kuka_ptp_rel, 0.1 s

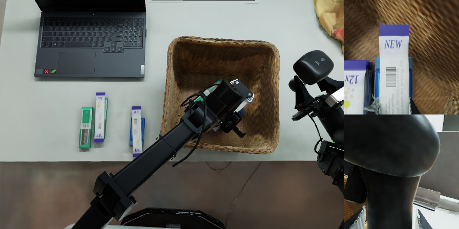R joints -16 111 54 75 -48 13, 496 -295 224, 81 57 17, 58 -82 0, 46. L joints -46 146 139 -53 7 -1, 423 -132 75, 26 -45 -85, -72 -68 14, 27. Camera 214 24 914, 23 1 -97, 6 -100 0

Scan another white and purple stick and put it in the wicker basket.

R: GRIP(0.9)
L: PTP_REL {A1 0.06, A2 -0.19, A3 -0.81, A4 0.67, A5 0.10, A6 -0.07}
L: GRIP(40.1)
